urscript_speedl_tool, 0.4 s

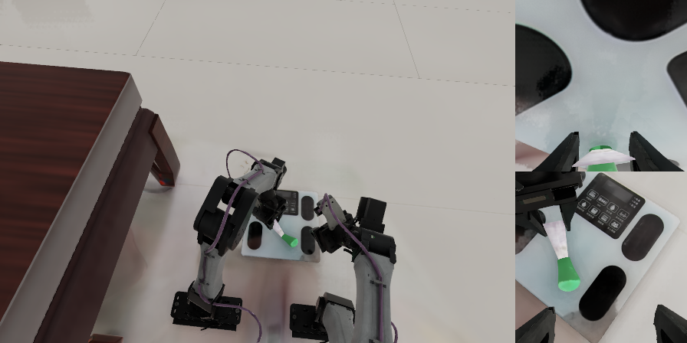R 202 754 294, -33 79 51, 84 1 54, 62. L 73 883 356, 20 94 -27, 66 7 74, 32. Camera 931, 2 84 54, 100 -2 0

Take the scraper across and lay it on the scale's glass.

speedl(in_tool([0.000, 0.000, 0.000, 0.00, 0.00, 0.00]), a=5) # right
rq_move(78) # right
speedl(in_tool([0.001, 0.000, 0.001, 0.00, 0.00, 0.00]), a=5) # left
rq_move(255) # left
